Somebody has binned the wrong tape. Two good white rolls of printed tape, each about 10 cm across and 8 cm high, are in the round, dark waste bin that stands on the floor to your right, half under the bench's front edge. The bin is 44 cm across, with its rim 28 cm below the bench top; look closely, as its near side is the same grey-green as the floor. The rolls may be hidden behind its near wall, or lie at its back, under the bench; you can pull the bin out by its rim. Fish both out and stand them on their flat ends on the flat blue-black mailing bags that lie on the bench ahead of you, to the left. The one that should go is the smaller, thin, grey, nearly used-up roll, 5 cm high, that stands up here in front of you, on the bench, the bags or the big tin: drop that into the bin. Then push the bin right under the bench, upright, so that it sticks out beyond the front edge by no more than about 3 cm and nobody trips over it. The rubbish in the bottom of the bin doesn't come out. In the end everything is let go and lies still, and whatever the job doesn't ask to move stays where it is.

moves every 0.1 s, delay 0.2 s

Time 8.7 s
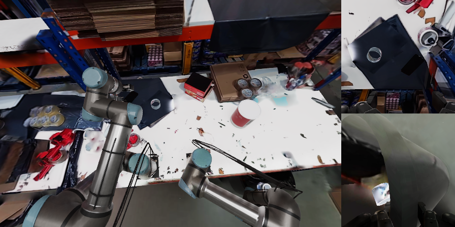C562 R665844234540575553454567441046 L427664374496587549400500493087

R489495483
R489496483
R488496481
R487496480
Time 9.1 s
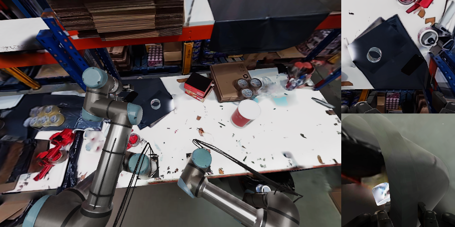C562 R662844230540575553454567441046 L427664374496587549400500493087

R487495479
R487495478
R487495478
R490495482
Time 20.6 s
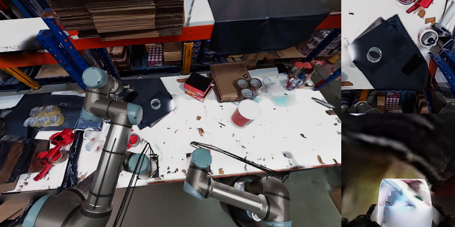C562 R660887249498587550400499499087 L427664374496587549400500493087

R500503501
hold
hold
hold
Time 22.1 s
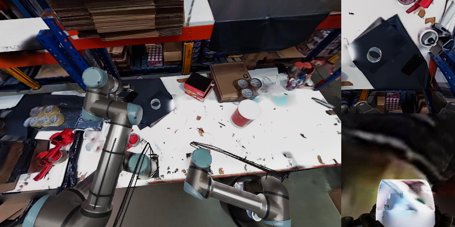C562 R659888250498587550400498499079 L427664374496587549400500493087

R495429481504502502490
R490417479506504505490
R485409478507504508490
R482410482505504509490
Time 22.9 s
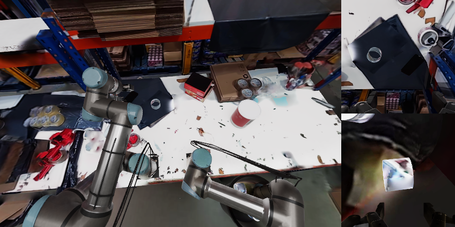C562 R655852242492583555401489503061 L427664374496587549400500493087

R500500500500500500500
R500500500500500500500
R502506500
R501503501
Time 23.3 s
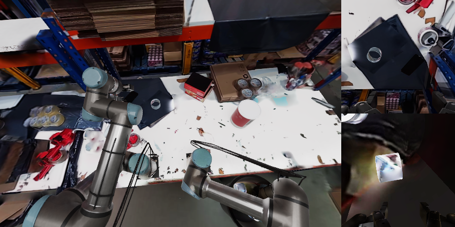C562 R653844241490583555401485504056 L427664374496587549400500493087

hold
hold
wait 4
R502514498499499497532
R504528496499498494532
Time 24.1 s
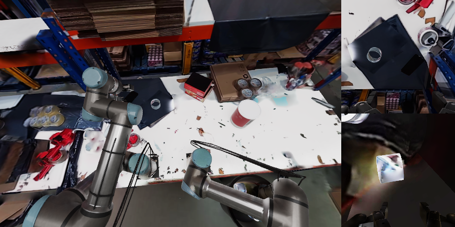C562 R653844241490583555401486503056 L427664374496587549400500493087

R507551494497495490532
R510569493496494487532
R509576496496494487517
R508577499495494488500
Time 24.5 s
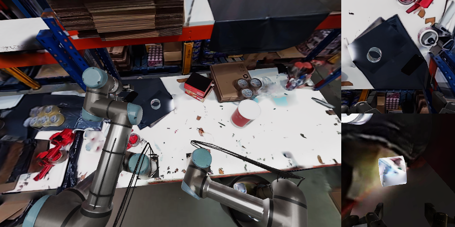C562 R654853241493584554400492501085 L427664374496587549400500493087

R505566502496495492500
R503554505497496495500
R502536504498498497500
R501522503
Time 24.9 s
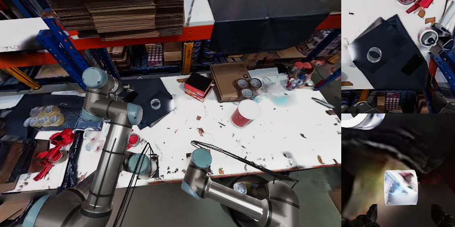C562 R656870241499586551400501497087 L427664374496587549400500493087

R501512502
R500506501
R500503500
hold
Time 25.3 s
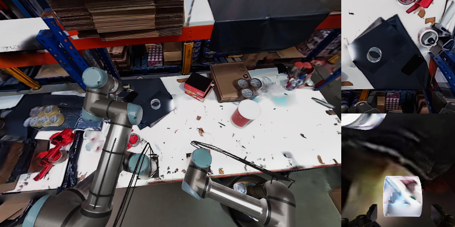C562 R656875242499587550400502496087 L427664374496587549400500493087

hold
hold
hold
hold
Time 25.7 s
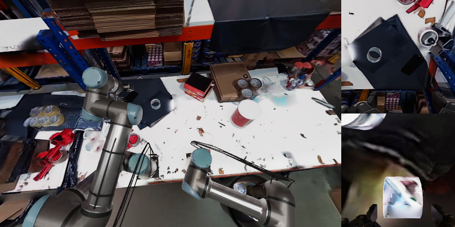C562 R656876242500587550400502496087 L427664374496587549400500493087

R501507505
R501515510501499500500
R501522513
R501526516
R501527516
R501528517
R500526516
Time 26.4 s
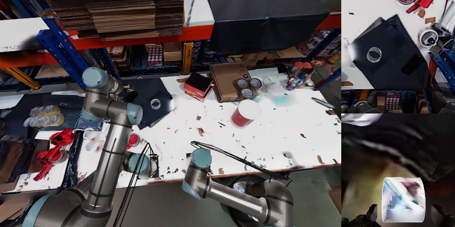C562 R656880244499586550400502495087 L427664374496587549400500493087

R500525515
R500518511
R500512507
R500507505
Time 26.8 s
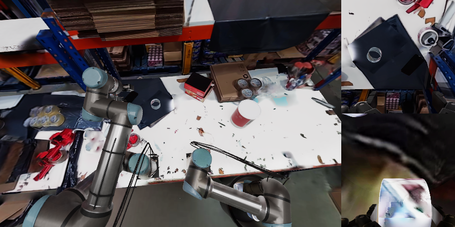C562 R656887248499586550400502495087 L427664374496587549400500493087

R500503503
R500501502
hold
hold
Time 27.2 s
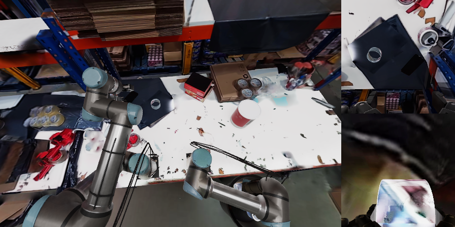C562 R656889249499586550400502495087 L427664374496587549400500493087

hold
hold
R500499499500500501468
R500499499500500501469
R500499499500500500469
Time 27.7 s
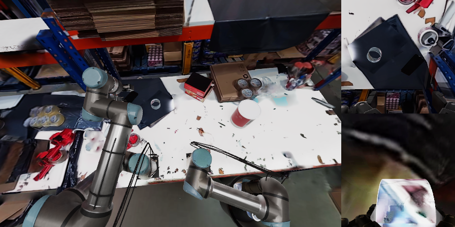C562 R656889250499586550400502495087 L427664374496587549400500493087

R501498498
R502491497499500500477
R502483495499500500476
R502471493500500500476
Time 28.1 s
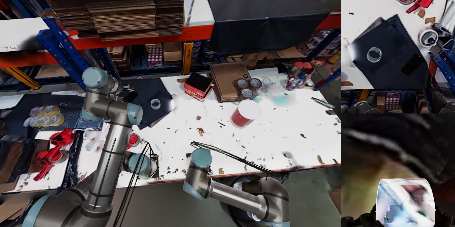C562 R656889249499586551400501495079 L427664374496587549400500493087

R502460491
R499444487502501501490
R496430483504502503490
R491417482505504506490
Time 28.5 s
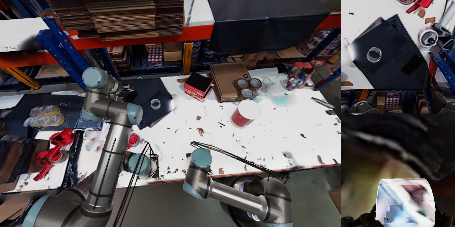C562 R657883248499586550400501495079 L427664374496587549400500493087

R486409481506504508490
R483410485505504510490
R481414488503504510490
R482426492501503509490
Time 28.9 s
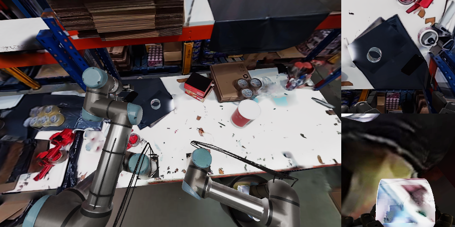C562 R655864243496585553400497497079 L427664374496587549400500493087

R483437494500502508490
R488457497500501506490
R492473499500501504490
R495486500
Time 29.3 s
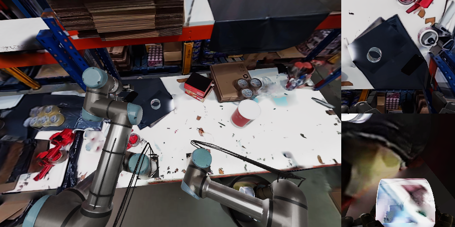C562 R651845241491583555401490500079 L427664374496587549400500493087

R497493500
R499497500
hold
hold
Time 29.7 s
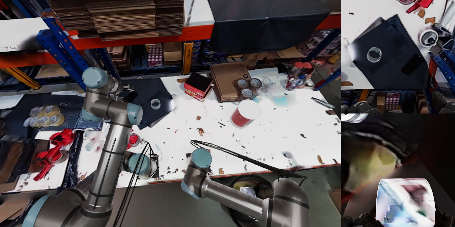C562 R650840240489583555401487500079 L427664374496587549400500493087

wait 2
R500485500
R499470500
R494443501497499502490
R489421502495499505490
R481404504492499508490
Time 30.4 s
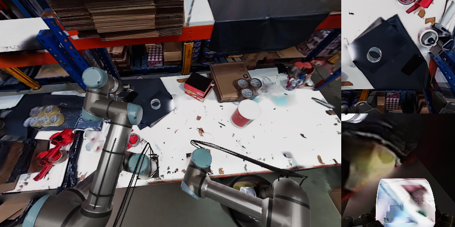C562 R650837240489583555401487501079 L427664374496587549400500493087

R475393505489498510490
R470388506487498511490
R466386507485498511490
R464385508484497511490
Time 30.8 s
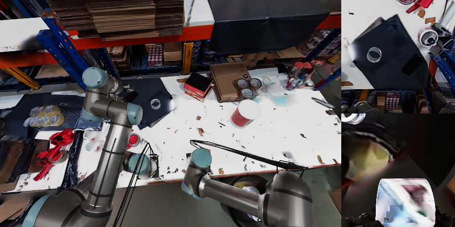C562 R646815241484585549402481501079 L427664374496587549400500493087

R462385508483497511490
R461386510482497511490
R460386512482496511490
R458388519482496510490
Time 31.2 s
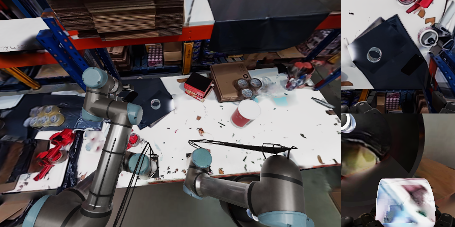C562 R638787242475589537404473502079 L427664374496587549400500493087

R457390525483495510490
R455398540484494509490
R453405552485493509490
R451421569488491509490
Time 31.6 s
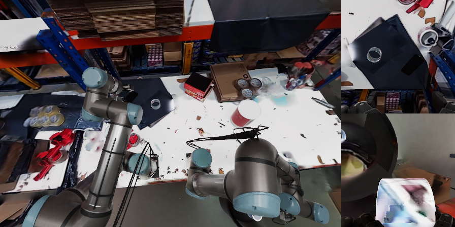C562 R628760246467591523406465503079 L427664374496587549400500493087

R450435582490489510490
R449453592492487511490
R449466599493486511490
R448477604494485511490
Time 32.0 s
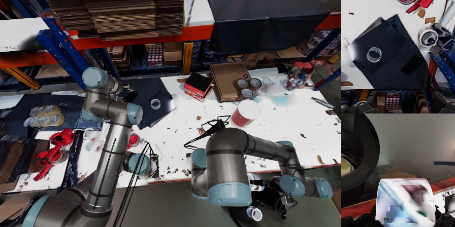C562 R617740261459590510409458501079 L427664374496587549400500493087

R448483606495485511490
R447487607495485511490
R446489607496485511490
R443490606496485511490
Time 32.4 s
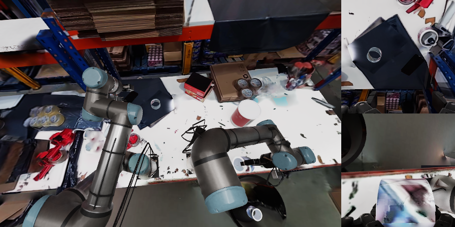C562 R603732289449586498414449492079 L427664374496587549400500493087

R441491605495484511490
R435491601495484511490
R429491598494484511490
R422491592494485511490
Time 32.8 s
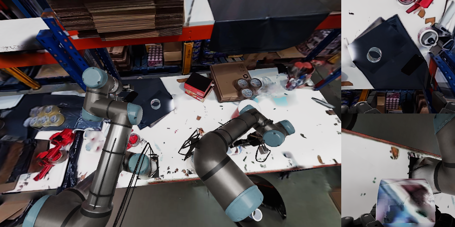C562 R591730312443582490420442484079 L427664374496587549400500493087

R416490588494485511490
R412490584494486511490
R409489580493486511490
R406490578493486511490
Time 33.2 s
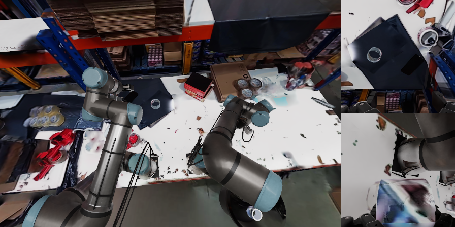C562 R570728337438575477429433477079 L427664374496587549400500493087

R405490577494486510490
R403490575494487510490
R402490575494488510490
R402490574495489509490
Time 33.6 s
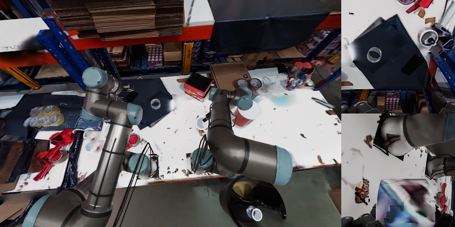C562 R547725355435567465438426473079 L427664374496587549400500493087

R401490574495489509490
R401491573495490509490
R401492573495490508490
R402494574496491508490
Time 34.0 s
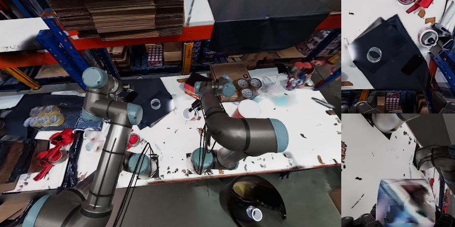C562 R527723370434561457446421471079 L427664374496587549400500493087

R402495575496491508490
R405499578496492508490
R408502581495493508490
R412507585494494508490
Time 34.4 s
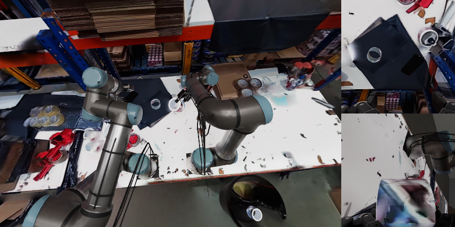C562 R503721388433555450453417470079 L427664374496587549400500493087

R416511588494494509490
R419515591494495509490
R421518592494496509490
R422524592495497509490
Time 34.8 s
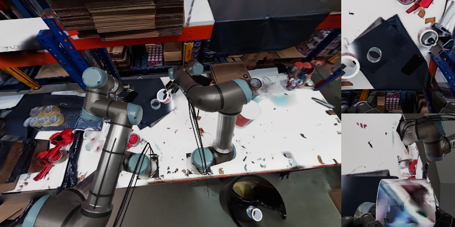C562 R481722408433548444461412472079 L427664374496587549400500493087

R423529591495499509490
R430539583496500509490
R436547576496500509490
R452553556496501507490
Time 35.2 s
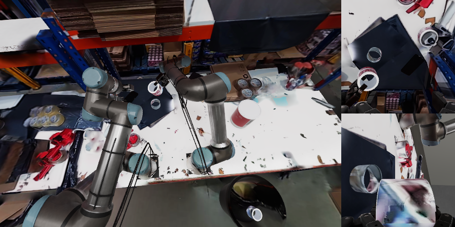C562 R462727429431540440468409475079 L427664374496587549400500493087

R466555540497501505490
R479550523497501503490
R489543512
R494535506
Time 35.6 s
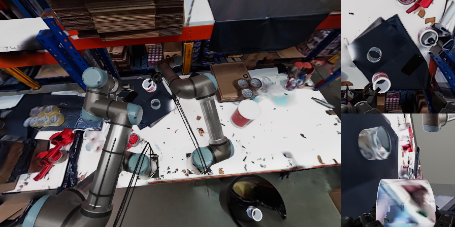C562 R449738444429534439473406479079 L427664374496587549400500493087

R497528503
R498520501
R498513501
R499508500
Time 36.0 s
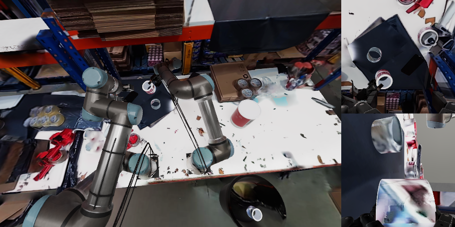C562 R447747446428533439474406480079 L427664374496587549400500493087

R499506500
R499504500
R499504500
R499503500
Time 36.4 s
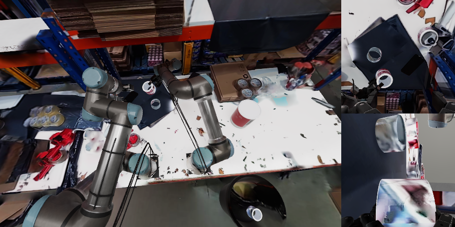C562 R447748446428533439474406480079 L427664374496587549400500493087

hold
hold
hold
hold
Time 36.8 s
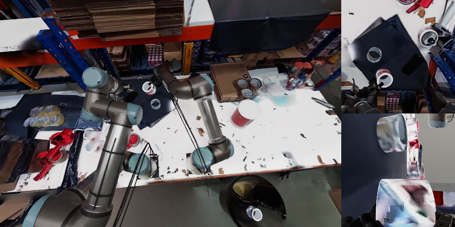C562 R447749446428533439474405480079 L427664374496587549400500493087

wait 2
R500499500500500500514
R501499500500500500508
R501499500500500500508
R501499500500500500508
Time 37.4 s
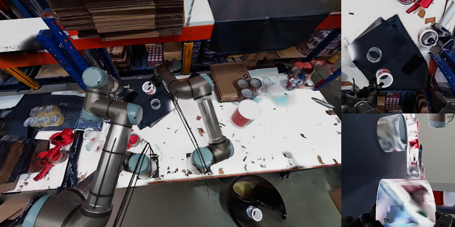C562 R447749446428533439474405480079 L427664374496587549400500493087

R507499505500500500507
R513498510
R520498515
R524499519
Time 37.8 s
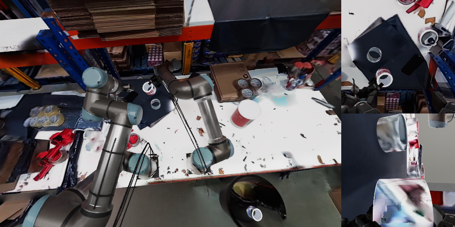C562 R447749447428532439474405480087 L427664374496587549400500493087

R527499521
R529499522
R530498523
R530498523
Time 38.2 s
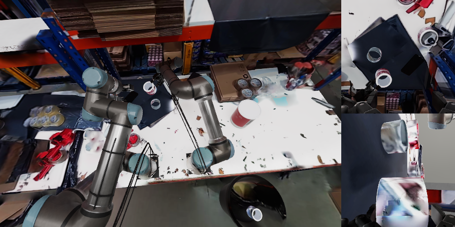C562 R452748451428533439474405480087 L427664374496587549400500493087

R531486521501500498500
R532474519502501497500
R530458499502500490500
R528446480501498485500
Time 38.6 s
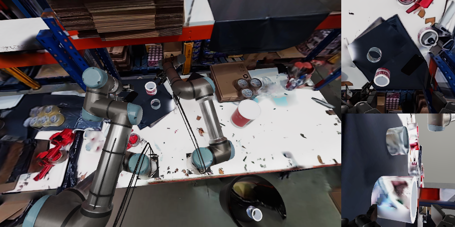C562 R460746457428533439474406480087 L427664374496587549400500493087

R525446463499498483500
R522451452498498483500
R517464453498499486500
R513475457498499489500
